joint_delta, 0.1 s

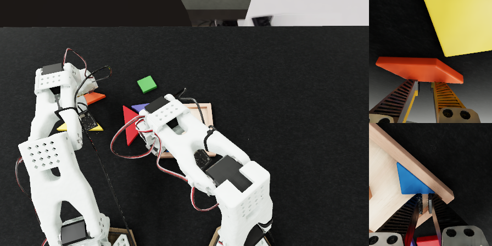R joints -37 26 -2 67 103, 177 28 18, 0 0 -100, -73 68 0, 0. L joints -22 56 -47 58 101, 317 220 12, 39 11 -91, -41 91 -6, 9. Camera 31 -8 455, 43 -3 -90, -1 -100 2

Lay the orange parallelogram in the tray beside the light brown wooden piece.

L506496491534505499
